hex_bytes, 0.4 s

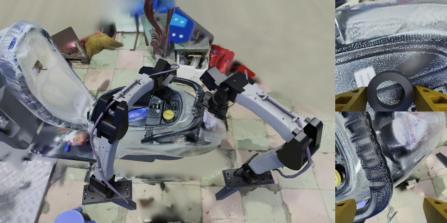R 154 715 426, -16 97 20, 89 23 -40, 67. L -40 820 583, 17 94 29, 89 -2 -46, 47. Camera 1563, -2 86 51, 100 2 0

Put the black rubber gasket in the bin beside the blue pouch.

8008008008008008004708968065D17EB8C17FE90D
